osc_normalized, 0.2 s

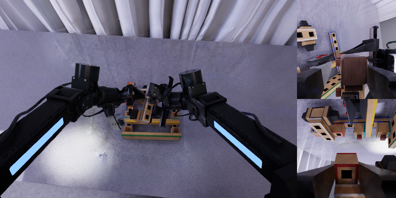R 397 7 153, 22 78 -58, -97 20 -11, 31. L 397 46 189, 25 -78 -57, -20 -62 76, 57. Camera 150 -6 709, 42 3 -91, 2 -100 -2

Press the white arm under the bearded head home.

[0.008, -0.022, -0.028, -0.028, 0.019, -0.018, 0.59, 0.012, 0.002, 0.013, -0.001, -0.015, 0.001, -0.38]
